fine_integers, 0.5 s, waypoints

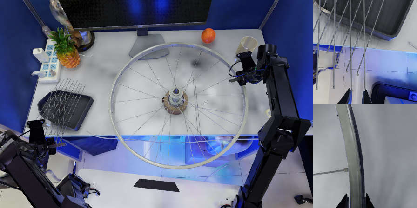R 520 -312 91, 35 16 -92, 39 -92 -1, 13. L 155 430 103, 45 7 -89, 21 -98 3, 11. Camera 12 -14 886, 40 7 -91, 11 -99 -2
52007,-31212,9078,-29411,-5955,-5842,1327,15526,43017,10268,-30145,-3277,-7341,1099

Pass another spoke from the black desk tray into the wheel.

52005,-31214,9083,-29428,-5963,-5835,0,13668,49441,6243,-29886,-2960,-7903,1048
